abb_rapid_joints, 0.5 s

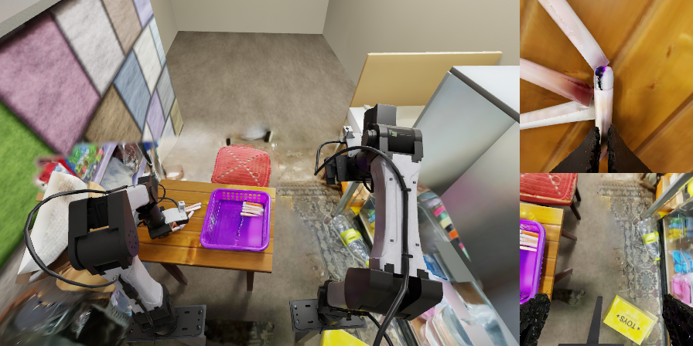R joints -14 78 98 -85 -6 -12, 276 -275 308, 43 0 -90, -1 -100 -1, 94. L joints 13 101 55 -43 1 78, 279 292 12, 1 -1 -100, -91 -41 -1, 8. Camera -125 -19 810, 64 -4 -76, -5 -100 1
T_ROB_R: MoveAbsJ [-13.7,77.9,98.0,-84.8,-5.7,-12.0], vmax, fine, tool0;
T_ROB_R: g_MoveTo 94.0;
T_ROB_L: MoveAbsJ [13.1,100.8,55.0,-43.4,0.6,78.3], vmax, fine, tool0;
T_ROB_L: g_MoveTo 7.6;

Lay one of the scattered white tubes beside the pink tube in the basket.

T_ROB_L: MoveAbsJ [5.9,95.0,63.5,-57.4,0.6,53.8], vmax, fine, tool0;
T_ROB_L: g_MoveTo 1.0;
